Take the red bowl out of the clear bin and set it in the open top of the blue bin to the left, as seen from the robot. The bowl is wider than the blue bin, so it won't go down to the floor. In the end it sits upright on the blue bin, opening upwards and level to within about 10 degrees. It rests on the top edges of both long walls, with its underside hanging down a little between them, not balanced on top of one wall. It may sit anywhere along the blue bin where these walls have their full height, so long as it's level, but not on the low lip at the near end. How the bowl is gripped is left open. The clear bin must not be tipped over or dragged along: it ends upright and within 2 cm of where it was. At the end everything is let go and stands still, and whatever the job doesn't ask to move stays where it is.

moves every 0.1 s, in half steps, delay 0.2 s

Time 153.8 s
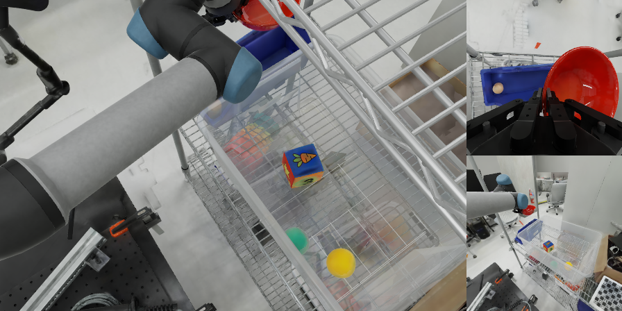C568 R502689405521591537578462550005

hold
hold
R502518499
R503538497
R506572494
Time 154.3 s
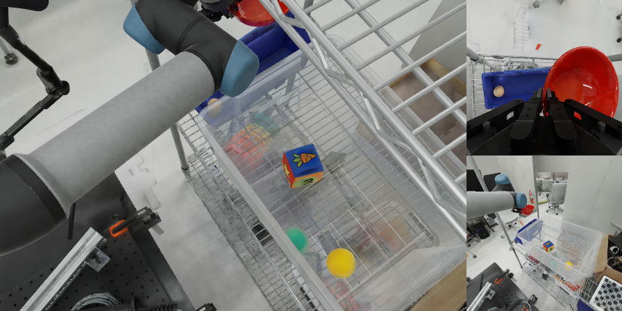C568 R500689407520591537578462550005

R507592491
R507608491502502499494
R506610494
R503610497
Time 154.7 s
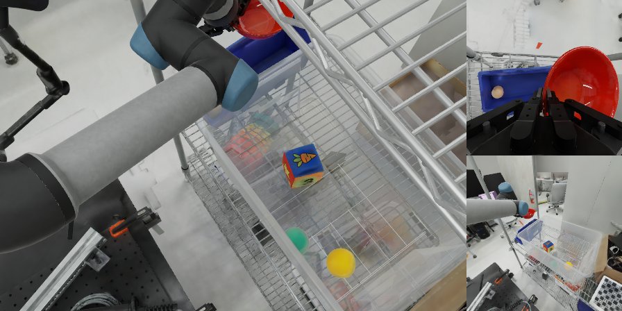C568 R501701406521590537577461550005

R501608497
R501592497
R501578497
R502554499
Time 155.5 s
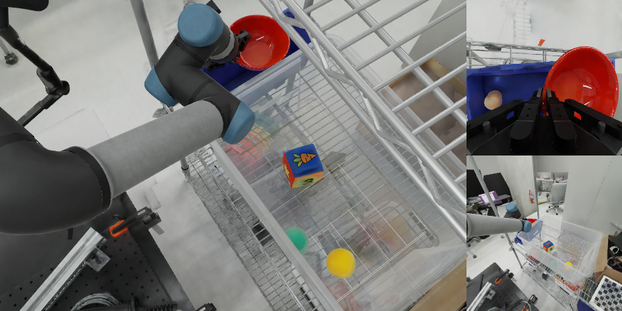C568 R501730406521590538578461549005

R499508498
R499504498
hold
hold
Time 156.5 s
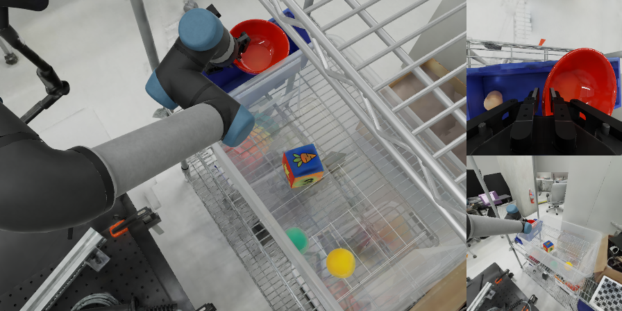C568 R501732406521590538578461549022

R497482492
R493458486
R488442479
R486420471
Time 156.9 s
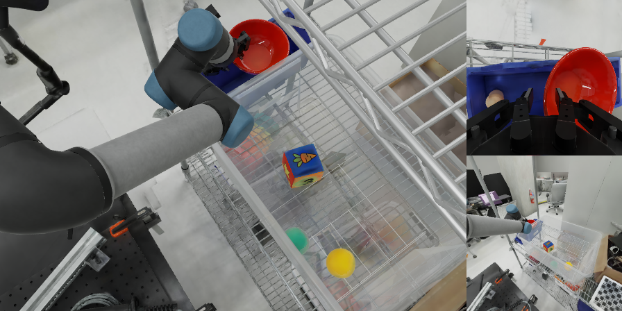C568 R501731405521590538578461550035

R486408471
R487408475
R489416481
R493436486
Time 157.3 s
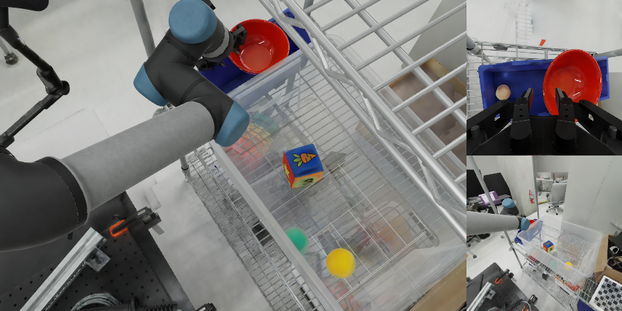C568 R498718400521590538578461550035

R496448489
R498470494
R499480498
R502490499
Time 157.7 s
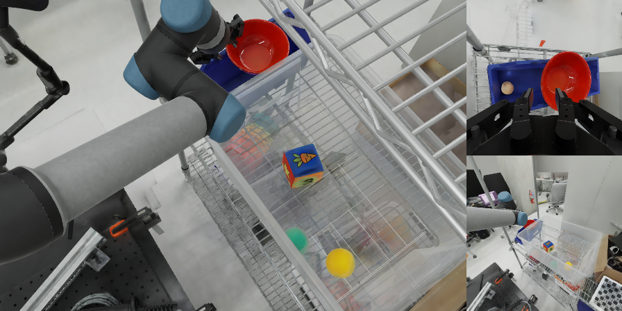C568 R497709398521590537578461550035

R502490499
R500490500
R501490502
R501492502
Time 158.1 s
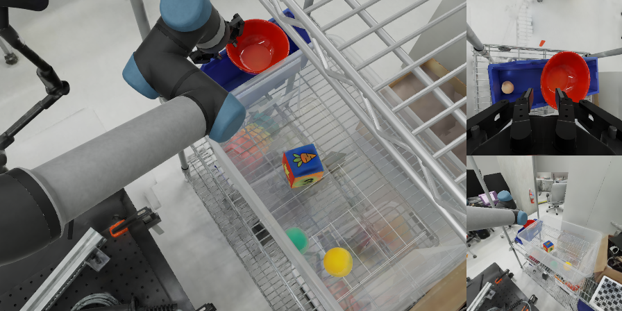C568 R497708397521590537578461550035

R500496500
hold
hold
hold
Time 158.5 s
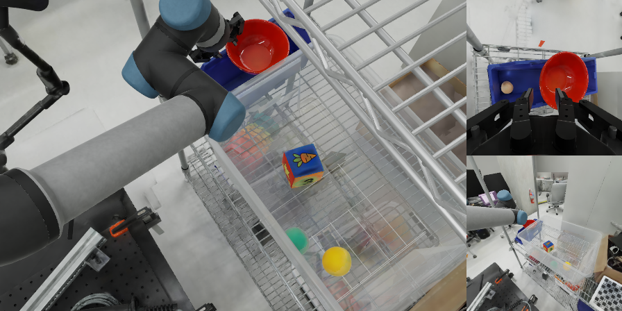C568 R497707397521590538578461549035

hold
hold
hold
hold
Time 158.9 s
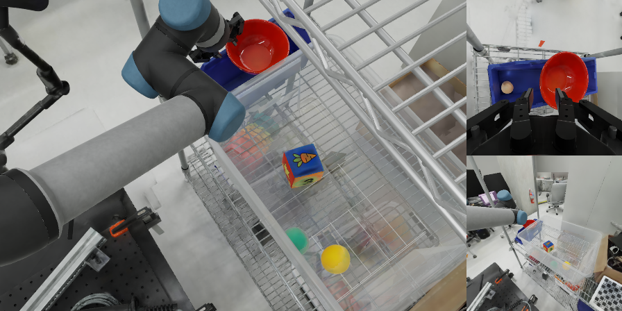C568 R497707397521590538578461549035

hold
hold
hold
hold
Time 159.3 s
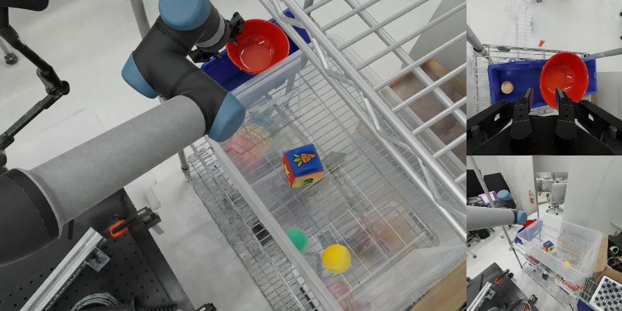C568 R497707397521590538578461549035

hold
hold
hold
hold
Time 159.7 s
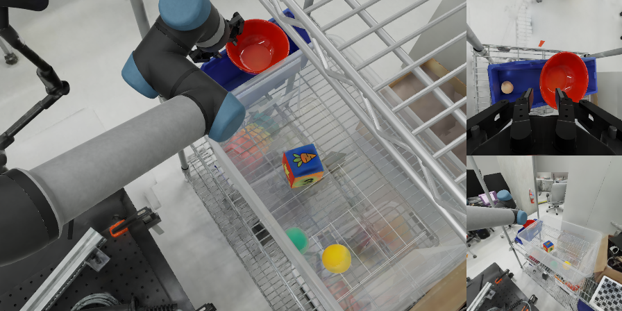C568 R497707397521590538578461549035

done
